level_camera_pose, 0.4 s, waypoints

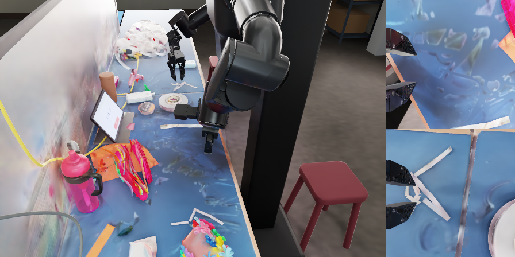R -83 773 1575, 7 99 9, -96 9 -27, 28. L 63 709 876, -1 94 35, 21 -34 92, 47. Camera 815, 0 58 81, 100 0 0
R479693644507599509404509473028 L516677469499594535521466592047

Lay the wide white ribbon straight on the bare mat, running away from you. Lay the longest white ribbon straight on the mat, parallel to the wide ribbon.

R483694642510599512402508518028 L519679435499596528539475589048
